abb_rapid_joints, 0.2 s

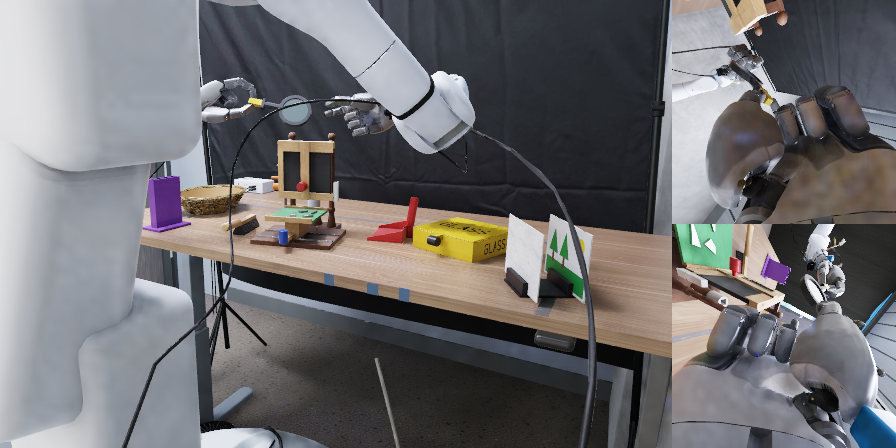R joints -23 -32 -26 -85 28 -12 58, 523 20 318, -60 79 -13, -74 -50 45, 41, tips -49 -141 237, -46 -189 236, -20 -146 137, 1 -147 132, 19 -153 122. L joints 75 30 -14 -103 55 -51 36, 437 181 337, 58 -79 -23, 47 9 88, 12, tips -30 159 229, -31 179 230, -8 146 136, 12 148 131, 31 154 121. Camera -554 -615 336, 85 48 -23, 50 -87 1
T_ROB_R: MoveAbsJ [-22.9,-32.4,-26.1,-84.7,28.2,-12.0,58.0], vmax, fine, tool0;
T_ROB_R: g_MoveTo 40.8;
T_ROB_R: Set_thumb [-49.1,-140.9,236.7];
T_ROB_R: Set_index [-45.8,-188.9,236.5];
T_ROB_R: Set_middle [-20.3,-145.7,137.0];
T_ROB_R: Set_ring [0.6,-146.8,132.2];
T_ROB_R: Set_little [19.5,-153.4,121.9];
T_ROB_L: MoveAbsJ [75.3,29.6,-14.2,-103.4,54.6,-50.5,36.3], vmax, fine, tool0;
T_ROB_L: g_MoveTo 11.7;
T_ROB_L: Set_thumb [-30.4,159.0,228.7];
T_ROB_L: Set_index [-30.5,178.8,230.0];
T_ROB_L: Set_middle [-7.9,146.2,136.4];
T_ROB_L: Set_ring [12.5,147.8,130.6];
T_ROB_L: Set_little [31.0,153.5,120.7];

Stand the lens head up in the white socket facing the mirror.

T_ROB_R: MoveAbsJ [-23.5,-31.7,-26.0,-84.6,28.9,-11.4,58.1], vmax, fine, tool0;
T_ROB_R: g_MoveTo 39.9;
T_ROB_R: Set_thumb [-49.3,-140.5,236.8];
T_ROB_R: Set_index [-45.6,-188.3,236.4];
T_ROB_L: MoveAbsJ [74.9,29.4,-13.8,-103.5,54.5,-50.2,36.0], vmax, fine, tool0;
T_ROB_L: g_MoveTo 0.0;
T_ROB_L: Set_thumb [-30.5,158.7,228.8];
T_ROB_L: Set_index [-30.4,178.6,230.0];
T_ROB_L: Set_middle [-7.9,146.3,136.3];
T_ROB_L: Set_ring [12.4,147.8,130.5];
